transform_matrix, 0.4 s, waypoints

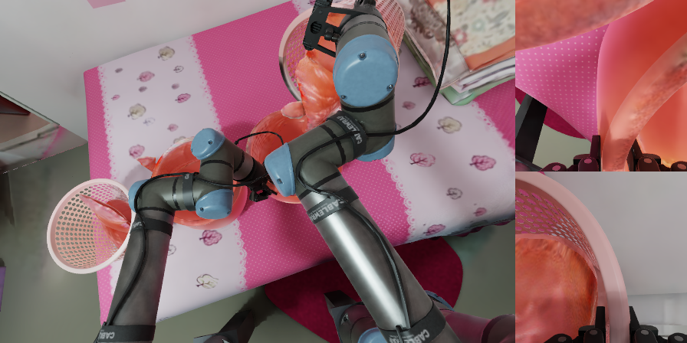R 725 -338 592, 84 -36 -41, 28 -36 89, 19. L 486 -80 244, -19 -40 -90, 82 -57 8, 25. Camera 286 -77 988, 34 5 -94, -21 -97 -12
right matrix: 0.471 0.284 0.835 0.725 0.860 -0.359 -0.363 -0.338 0.197 0.889 -0.413 0.592; gripper: 0.019
left matrix: 0.538 0.821 -0.191 0.486 0.721 -0.566 -0.401 -0.080 -0.437 0.078 -0.896 0.244; gripper: 0.025

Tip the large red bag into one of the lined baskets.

right matrix: 0.408 0.213 0.888 0.716 0.890 -0.308 -0.335 -0.316 0.202 0.927 -0.316 0.595; gripper: 0.000
left matrix: 0.539 0.821 -0.189 0.486 0.721 -0.566 -0.401 -0.080 -0.436 0.080 -0.896 0.245
